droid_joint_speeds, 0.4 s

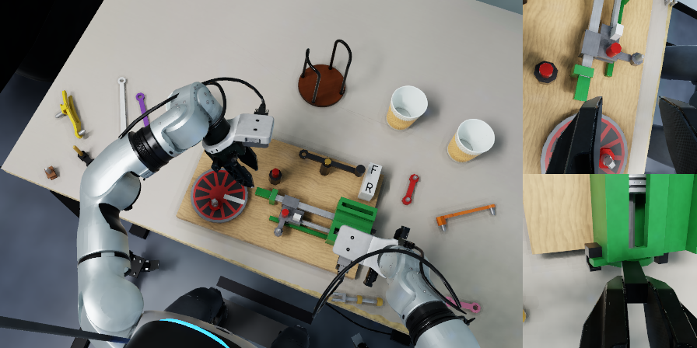R joints -109 -78 122 -18 37 23 28, 294 -164 79, 30 21 -93, 94 8 32, 10. L joints -79 48 -45 14 -21 62 -88, 299 81 164, -12 -62 -78, -90 -26 35, 35. Camera 61 -52 944, 30 14 -94, 43 -90 0

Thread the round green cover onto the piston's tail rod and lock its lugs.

[0.07, -0.13, 0.04, -0.23, -0.09, 0.07, -0.34, 1.00, 0.00, 0.00, 0.00, 0.00, 0.00, 0.00, 0.00, 0.56]
